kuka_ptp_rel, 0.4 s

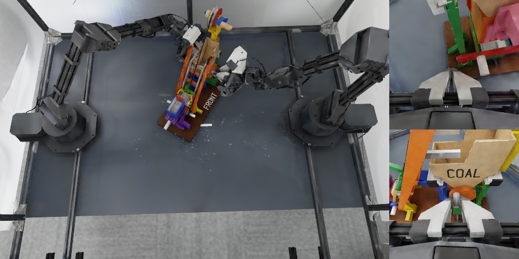R joints -20 1 54 29 -28 -19, 166 -95 108, 46 73 -50, 85 -53 0, 12. L joints 44 49 -20 -56 60 120, 297 -48 21, -36 -67 -65, -77 61 -20, 1. Camera -319 -13 968, 30 1 -95, -2 -100 -1

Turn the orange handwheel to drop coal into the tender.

R: PTP_REL {A1 -2.49, A2 -0.79, A3 0.36, A4 -4.31, A5 1.02, A6 2.68}
R: GRIP(0.0)
L: PTP_REL {A1 -0.04, A2 -0.03, A3 0.11, A4 -0.05, A5 -0.07, A6 0.06}
L: GRIP(0.9)
